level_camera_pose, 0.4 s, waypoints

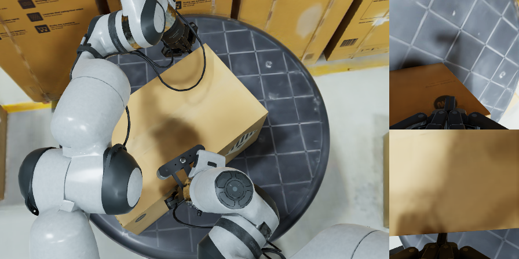R -39 965 216, -31 93 20, 81 15 57, 0. L -13 955 645, 41 91 5, 74 -36 56, 0. Camera 1164, 0 93 38, 100 0 0
R490741304469593520581515557000 L497739411541591505574464556000

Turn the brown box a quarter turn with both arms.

R483740310463590522587525542000 L513739408544590498583460540000
